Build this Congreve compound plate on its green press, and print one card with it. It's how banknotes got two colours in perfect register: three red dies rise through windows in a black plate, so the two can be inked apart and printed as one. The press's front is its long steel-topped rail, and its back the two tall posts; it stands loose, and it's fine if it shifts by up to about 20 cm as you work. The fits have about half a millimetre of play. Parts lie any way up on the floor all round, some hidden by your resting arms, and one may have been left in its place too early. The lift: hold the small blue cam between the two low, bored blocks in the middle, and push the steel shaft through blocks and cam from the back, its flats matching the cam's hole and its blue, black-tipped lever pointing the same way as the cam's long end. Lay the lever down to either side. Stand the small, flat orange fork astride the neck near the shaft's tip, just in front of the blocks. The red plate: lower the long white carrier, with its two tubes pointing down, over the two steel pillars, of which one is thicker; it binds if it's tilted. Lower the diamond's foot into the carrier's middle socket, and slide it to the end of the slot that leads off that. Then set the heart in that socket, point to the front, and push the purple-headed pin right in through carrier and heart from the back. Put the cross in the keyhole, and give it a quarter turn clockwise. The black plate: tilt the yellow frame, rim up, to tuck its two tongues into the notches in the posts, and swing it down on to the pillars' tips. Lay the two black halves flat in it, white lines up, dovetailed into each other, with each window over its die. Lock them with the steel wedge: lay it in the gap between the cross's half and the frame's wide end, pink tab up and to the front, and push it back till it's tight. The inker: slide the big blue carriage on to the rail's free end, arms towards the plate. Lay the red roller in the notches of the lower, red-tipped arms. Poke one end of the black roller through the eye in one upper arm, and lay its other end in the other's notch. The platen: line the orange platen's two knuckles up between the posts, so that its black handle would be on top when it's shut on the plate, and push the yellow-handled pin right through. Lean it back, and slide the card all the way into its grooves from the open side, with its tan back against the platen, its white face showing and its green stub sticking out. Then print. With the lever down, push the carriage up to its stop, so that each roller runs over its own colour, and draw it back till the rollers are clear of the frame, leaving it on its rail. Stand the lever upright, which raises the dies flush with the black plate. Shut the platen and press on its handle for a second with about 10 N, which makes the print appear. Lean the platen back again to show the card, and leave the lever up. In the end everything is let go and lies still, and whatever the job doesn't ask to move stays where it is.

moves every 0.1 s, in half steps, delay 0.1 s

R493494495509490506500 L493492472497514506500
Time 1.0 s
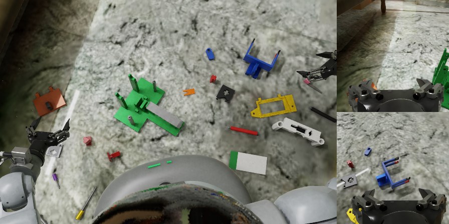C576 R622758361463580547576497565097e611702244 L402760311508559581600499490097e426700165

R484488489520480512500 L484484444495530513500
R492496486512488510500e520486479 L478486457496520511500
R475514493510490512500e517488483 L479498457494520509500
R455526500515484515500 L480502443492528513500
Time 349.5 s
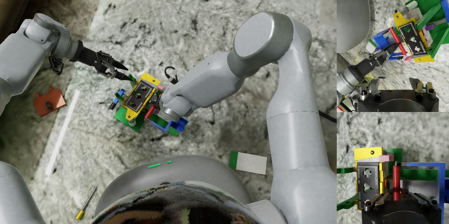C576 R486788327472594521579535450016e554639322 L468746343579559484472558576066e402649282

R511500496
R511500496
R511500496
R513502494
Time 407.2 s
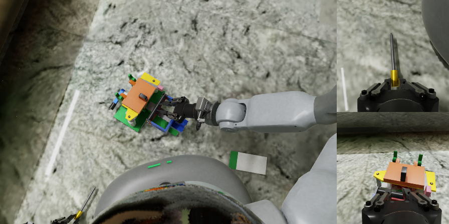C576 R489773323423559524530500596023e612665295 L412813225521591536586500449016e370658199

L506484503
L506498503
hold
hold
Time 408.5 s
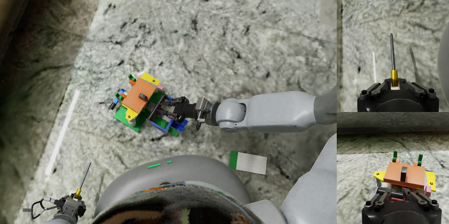C576 R489773323423559524530500596023e612665295 L417793247489593536590524465016e369655201

L512480555502502509490
L522472577505504507490
L515482548
L514484547504504501490
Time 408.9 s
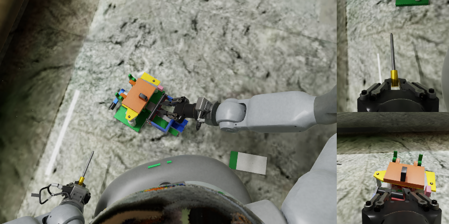C576 R489773323423559524530500596023e612665295 L420789257485592537588529464016e370659203

L514484556504506501490
L521478575504506501490
L514486547
L515488548503506496490
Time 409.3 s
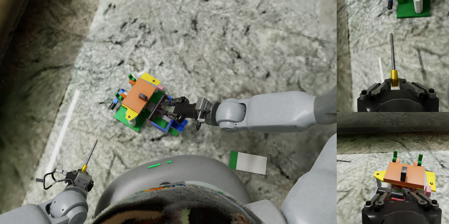C576 R489773323423559524530500596023e612665295 L422786268485591539587531461016e370662206

L518488556501510492490
L518482577505512493490
L507488550505506497490
L512492545501506492490
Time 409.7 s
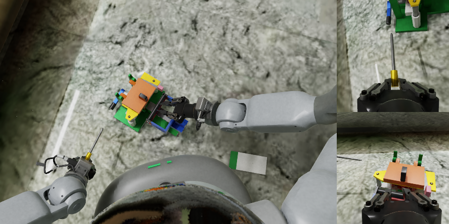C576 R489773323423559524530500596023e612665295 L426783279491591541585528456016e370662208

L518494556499510486490
L516486580503512484490
L505492550503506493490
L506496544502506490490
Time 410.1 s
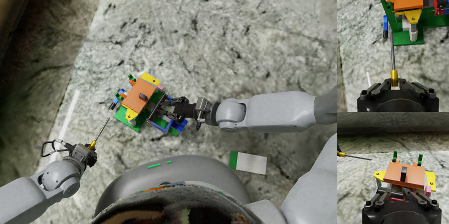C576 R489773323423559524530500596023e612665295 L429782290502591542584521450016e370661211

L518500546499508484490e498492524
L510496557501506484490e499492528
L508500542499504486490
L507506530498504487490
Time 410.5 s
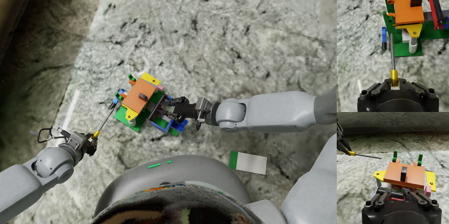C576 R489773323423559524530500596023e612665295 L433781299514590541583511446016e370661215

L505506525500504490490
L504504523500502492490
L504502521500502492490
L507502520500502492490
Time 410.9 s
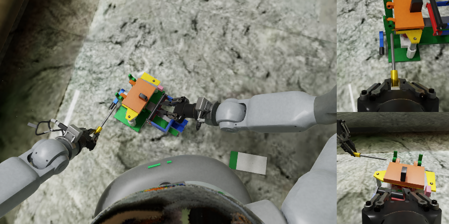C576 R489773323423559524530500596023e612665295 L435782303522590539583505444016e370661217

L503504517501500494490
L505502517501500494490
L505502515499502494490e499496516
L502500513e499494514
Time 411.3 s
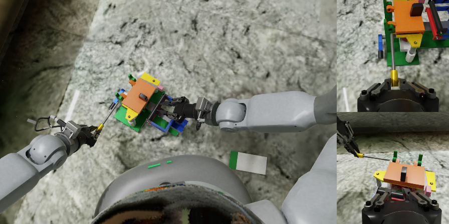C576 R489773323423559524530500596023e612665295 L436783306526589538582500443016e370662219

L499500504
hold
hold
hold
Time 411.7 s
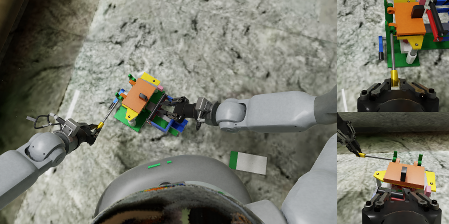C576 R489773323423559524530500596023e612665295 L436783307527588538582500443016e370662221

L504498503
L503498507
L505498507
L503500507
L502500509
L502500511
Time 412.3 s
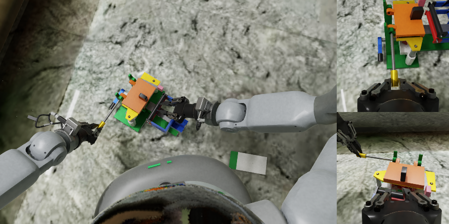C576 R489773323423559524530500596023e612665295 L437783307527588538582499443016e371662221

L502498511
L502498509
L504498509
L504500509e499494516
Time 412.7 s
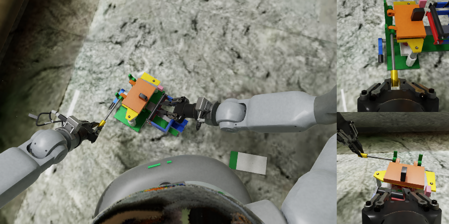C576 R489773323423559524530500596023e612665295 L437783309527588538582500443016e371663222

L506498509e501494518
L504500509
L506500509
L507500507
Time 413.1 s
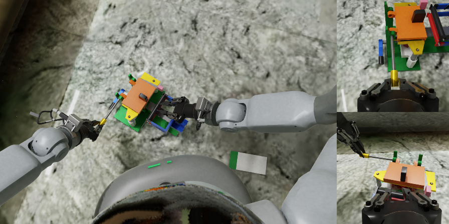C576 R489773323423559524530500596023e612665295 L438783310527588538582500443016e371662225

L505500507
L505498507
L503498505
L504498503
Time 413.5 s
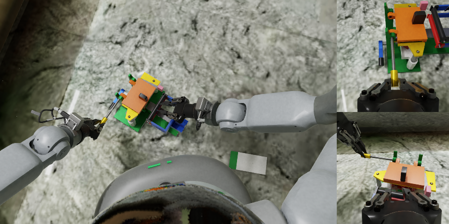C576 R489773323423559524530500596023e612665295 L438783311527588538582500443016e371663225

L502500502
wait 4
L505498505502502498490
L508498510503504496490
L512498514
L515496519
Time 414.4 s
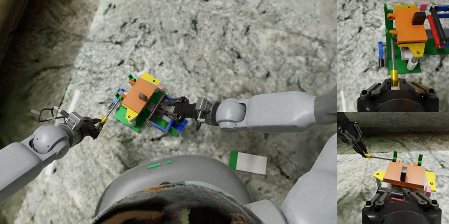C576 R489773323423559524530500596023e612665295 L439783312528588539581499442016e372663226

L516496521
L516496521
L515496519
L515498519
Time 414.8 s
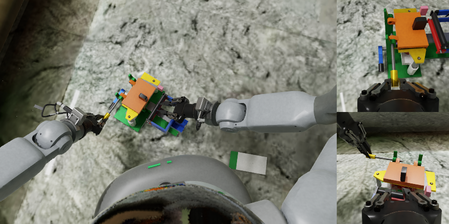C576 R489773323423559524530500596023e612665295 L441783316529588539581499441016e373665229

L514498521e505498525
L514498521e505496527
L513498519
L513498519
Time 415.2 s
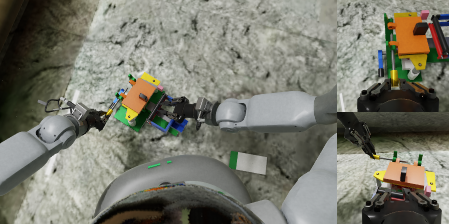C576 R489773323423559524530500596023e612665295 L444783320529588539581499441016e374665233

L513498517
L511498516
L510498514
L510498514e504494521
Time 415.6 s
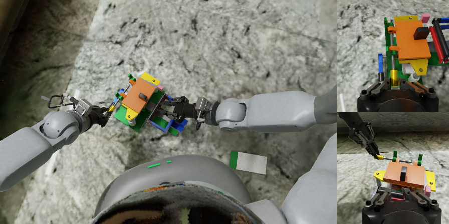C576 R489773323423559524530500596023e612665295 L446783323529588539581499441016e375666236

L510498514e504492523
L508498514
L505500507
L504500503
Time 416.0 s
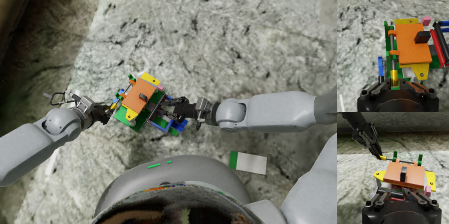C576 R489773323423559524530500596023e612665295 L447783325529588539581499441016e376666239

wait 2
L505498507500496502490
L508500512500494502490
L512500514
L508500514
